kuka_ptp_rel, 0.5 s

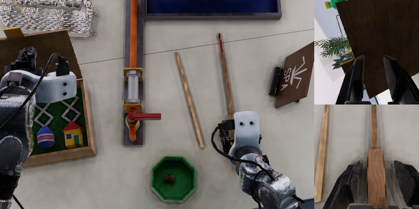R joints -2 -36 5 -23 58 46 -32, 304 -203 14, 79 -6 -61, -7 -100 0, 47. L joints -66 58 -38 5 31 20 -60, 438 185 212, 82 -5 -57, -55 22 -81, 25. Camera 72 8 930, 32 -5 -95, -16 -99 0

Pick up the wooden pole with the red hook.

R: PTP_REL {A1 0.24, A2 -0.09, A3 -0.14, A4 -0.28, A5 0.10, A6 0.04, A7 0.00}
R: GRIP(47.5)
L: PTP_REL {A1 -1.27, A2 -3.10, A3 -7.72, A4 6.34, A5 0.14, A6 -14.28, A7 -4.30}
L: GRIP(17.9)
